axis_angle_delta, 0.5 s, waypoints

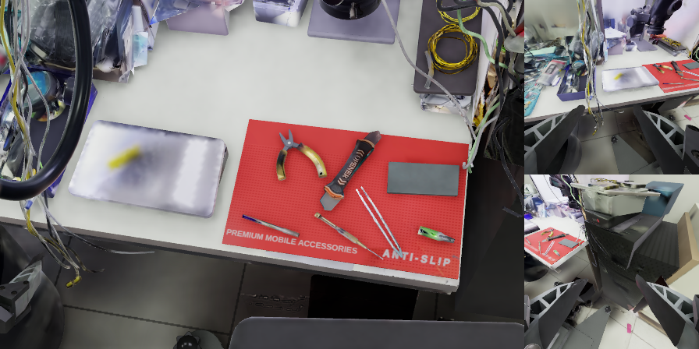R 262 -398 146, 75 31 -58, 40 -92 2, 82. L 281 404 122, 79 -24 -56, -29 -96 -1, 82. Camera 26 12 856, 43 12 -89, 7 -99 -10

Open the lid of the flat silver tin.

left position: 6.9 -8.0 -7.5; rotation: 0.01 -0.19 0.98 20.7
